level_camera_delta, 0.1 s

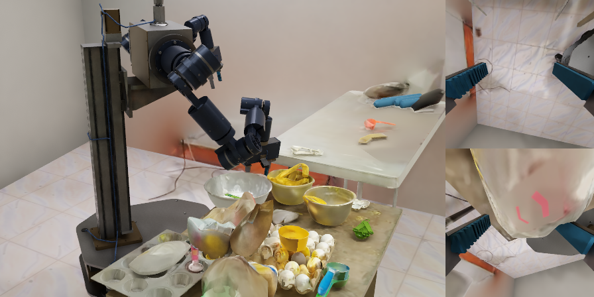R 136 830 1934, -9 99 14, -85 -1 -52, 87. L -32 574 2525, 21 97 10, -34 17 -92, 92. Base. Head -44 53. Camera 863, 0 34 94, 100 0 0

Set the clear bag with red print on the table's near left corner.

R500490501500500500499 L500500500500500500500 B500500500 E500500
